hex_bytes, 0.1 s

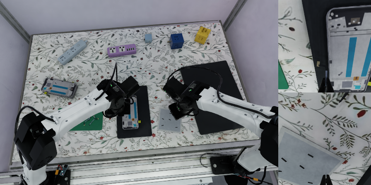R 176 749 188, 0 100 -1, 89 0 45, 2. L -91 743 189, 0 100 -1, 100 0 1, 2. Camera 790, 0 93 36, 100 0 0

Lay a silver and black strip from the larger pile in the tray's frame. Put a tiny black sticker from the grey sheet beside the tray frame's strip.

7F97FF7F87FC8028E6FC681C89E83B7FC80D7F4FFF
